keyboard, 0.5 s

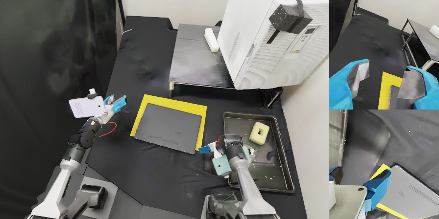R 235 902 352, 0 97 26, -92 10 -37, 105. L -212 767 539, 26 33 91, 92 -38 -12, 49. Camera 969, 1 85 53, 100 -1 0

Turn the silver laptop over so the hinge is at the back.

R> a42 r12 w5 i4 q16 l8 L> d12 f49 s41 k15 e2 l9 x1
